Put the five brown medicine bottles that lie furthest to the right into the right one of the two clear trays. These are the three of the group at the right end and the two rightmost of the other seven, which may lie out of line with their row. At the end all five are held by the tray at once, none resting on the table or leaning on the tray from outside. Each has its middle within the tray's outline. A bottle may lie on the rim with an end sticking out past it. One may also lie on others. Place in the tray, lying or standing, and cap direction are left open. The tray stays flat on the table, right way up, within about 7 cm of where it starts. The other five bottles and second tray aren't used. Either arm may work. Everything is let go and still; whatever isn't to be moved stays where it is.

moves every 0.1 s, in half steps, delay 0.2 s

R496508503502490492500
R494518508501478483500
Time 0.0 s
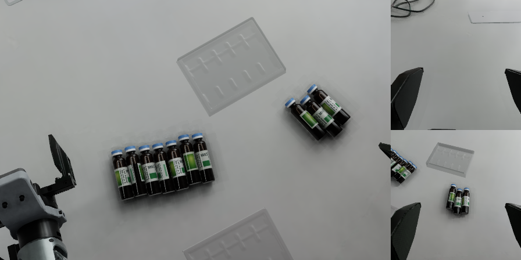C579 R562671285433556548562507578082e592665230 L447695281466533588593498537082e482687200

R488532516502460468500
R485544522504446458500
R482556525505432447500e529434541
R481564526505424443500e526422557
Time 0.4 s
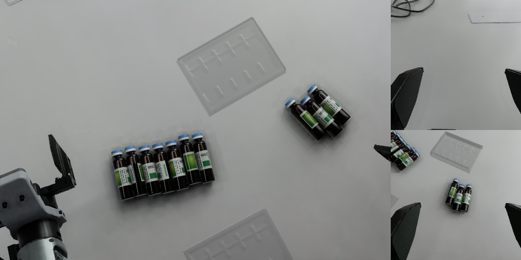C579 R560675286433564537548500588082e594662232 L447695281466533588593498537082e482687200

R476566528504418440500
R473568529503416442500
R479572530505416438500
R485574526503420437500
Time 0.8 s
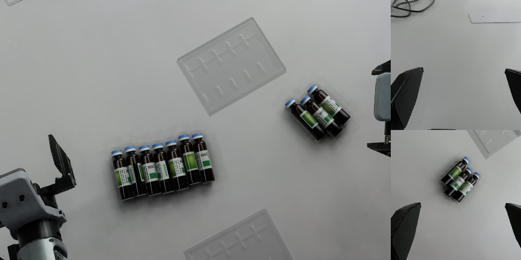C579 R557685292450586510500488599082e596650243 L447695281466533588593498537082e482687200

R494572522501428441500e450480578
R501570516501434443500e447502566
R510556511499450451500
R509542509500462462500
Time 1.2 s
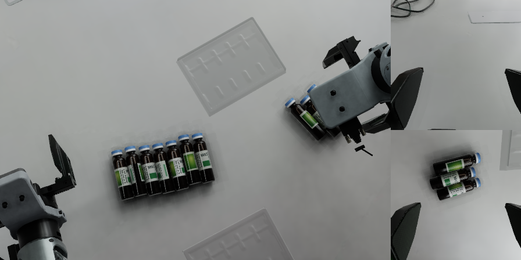C579 R551695298479598497449492586082e589645259 L447695281466533588593498537082e482687200

R509532509503480479500
R506528512504490491500
R500512513505498498500e494492508
R498500514507498499500e497486507
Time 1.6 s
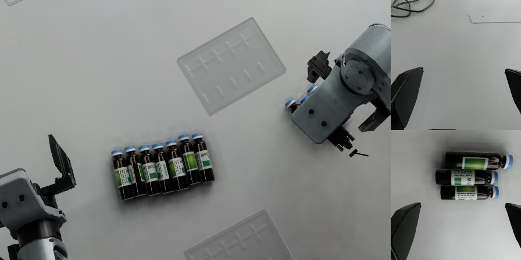C579 R552704298500600492432506573082e583647265 L447695281466533588593498537082e482687200

R497492512
R492492507
R491488509
R493486510
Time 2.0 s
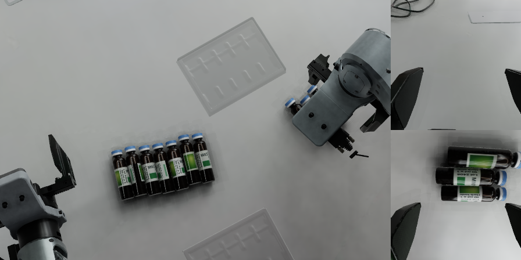C579 R553706298503600493431507572082e583647266 L447695281466533588593498537082e482687200

R494488508
R494492508
R496494505
hold
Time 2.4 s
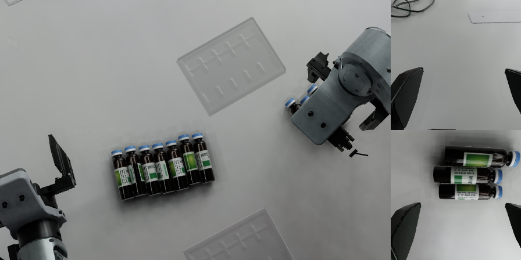C579 R552705299502600495431505572082e583646266 L447695281466533588593498537082e482687200

hold
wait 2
R495510502
R488520503498502499500
R491536505
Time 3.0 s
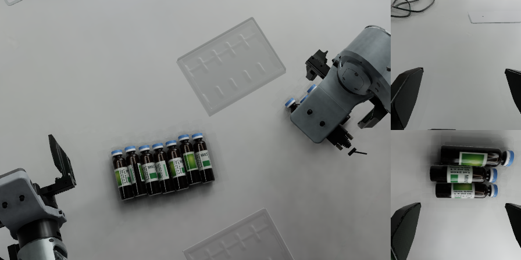C579 R551705300501600495431504572082e583647266 L447695281466533588593498537082e482687200

R501544503
R505536503
R506526501
R507512499501498498473e498490504
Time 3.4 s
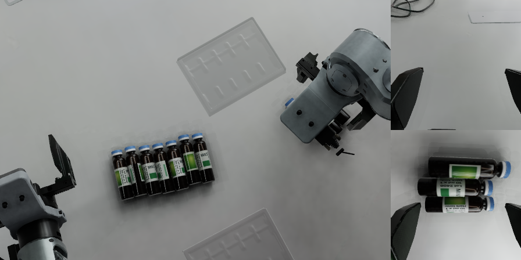C579 R549710300500600494432504573082e581650267 L447695281466533588593498537082e482687200

R505506498501498498473e500486504
R503502495498500499485
R497504492497500501487
R502480496498500499487
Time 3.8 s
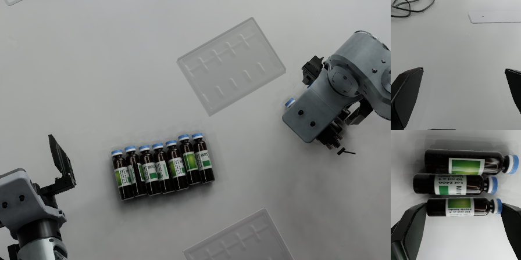C579 R550711301501600496432504573068e580649267 L447695281466533588593498537082e482687200

R501458498498498499487
R473452520502506501490
R442460539503512504490
R414476565505524504490
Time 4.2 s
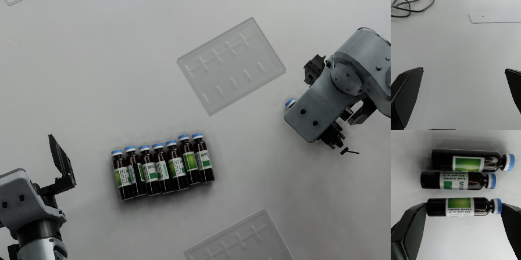C579 R550707301501600495432504573068e579647268 L447695281466533588593498537082e482687200

R408490582506532501490
R420504580505530498490e382502539
R446510572504530495490e389490525
R480514542503518495490
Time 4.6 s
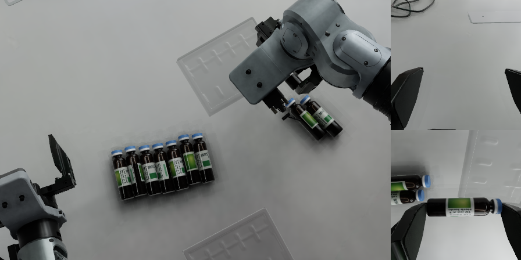C579 R531702312495600499440498580068e566649275 L447695281466533588593498537082e482687200

R499512517500508496490
R510504507
hold
R496498500
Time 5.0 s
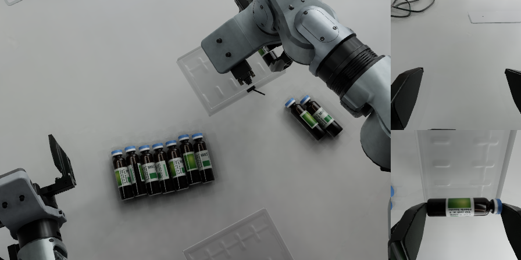C579 R527704319497600500449498586068e554648277 L447695281466533588593498537082e482687200

R497498501
hold
R497498501
hold
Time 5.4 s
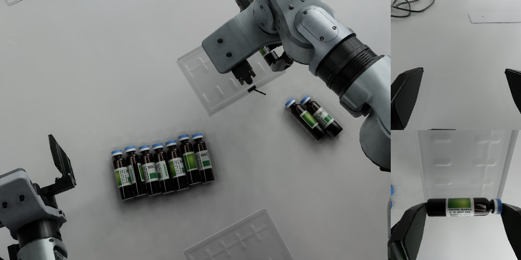C579 R527704319497600501449498586068e553648277 L447695281466533588593498537082e482687200

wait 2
R498514504
R498528508500504500490
R501532507
R508530506
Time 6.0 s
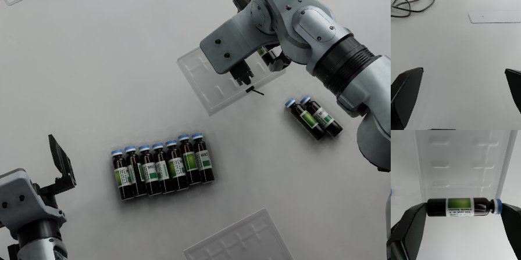C579 R526705319497600501448498586068e552649277 L447695281466533588593498537082e482687200

R507514503501500498514
R508504502501500498507
R509500500
R506500501
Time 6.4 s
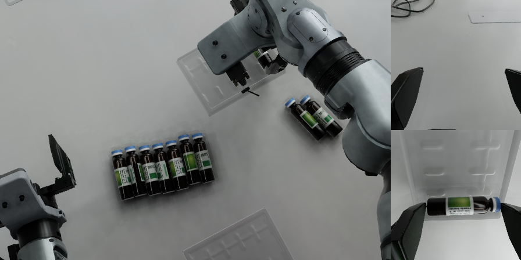C579 R525708320496600501450497586074e549650277 L447695281466533588593498537082e482687200

R507482499
R507462499
R526458473499492497505
R544468444497486496505
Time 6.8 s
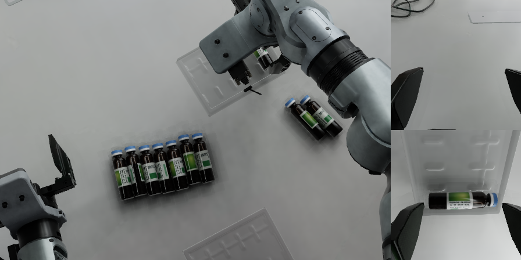C579 R526706320497600501450497586076e552649277 L447695281466533588593498537082e482687200

R569480406493476497500e624470477
R573484384492468498500e625456460
R570498385490468498500
R551508396489470499500
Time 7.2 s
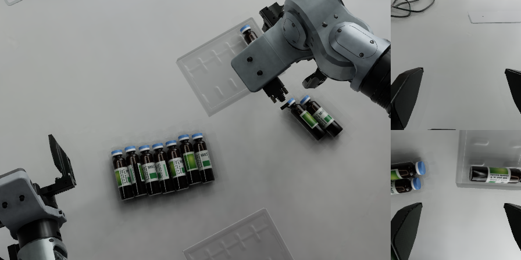C579 R538700311501600500443500582079e568645275 L447695281466533588593498537082e482687200

R520514443494482504500
R503524475498492504500
R495520496
R505512498
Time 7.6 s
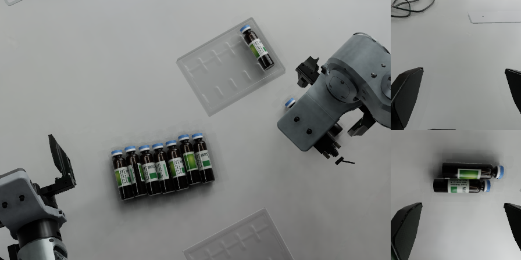C579 R547702296502600495432505573079e581639268 L447695281466533588593498537082e482687200

R508506502
R509506500
R509504500
R508504502
